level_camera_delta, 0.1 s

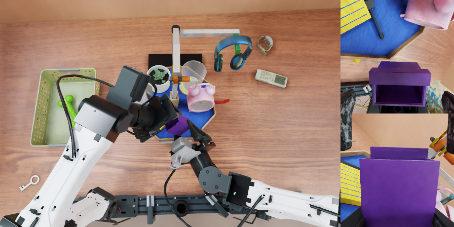R 28 680 180, -43 11 90, 71 -58 40, 51. L -16 632 188, 58 81 13, 71 -57 40, 80. Camera 895, -1 95 32, 100 1 0

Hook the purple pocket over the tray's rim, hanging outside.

R500500500500500500459 L507507498499502499499
